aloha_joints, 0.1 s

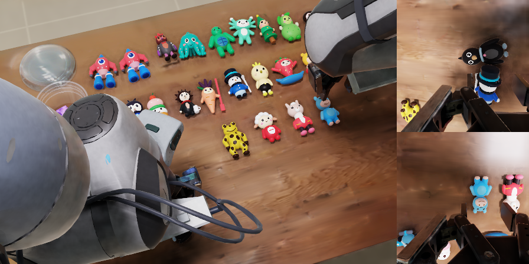R joints -5 1 -1 -152 1 154 -10, 419 -345 76, 0 1 -100, -6 100 1, 50. L joints -28 8 -20 -155 -41 171 -10, 296 -4 40, 0 -23 -97, -3 97 -23, 53. Camera -20 44 864, 47 -14 -87, -28 -96 0
[-0.489, 0.133, -0.350, -2.711, -0.714, 2.977, -0.169, 0.60, -0.089, 0.023, -0.015, -2.659, 0.025, 2.692, -0.182, 0.57]

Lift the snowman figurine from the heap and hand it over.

[-0.478, 0.192, -0.378, -2.692, -0.772, 3.037, -0.112, 0.60, -0.101, 0.044, -0.028, -2.567, 0.022, 2.610, -0.200, 0.56]
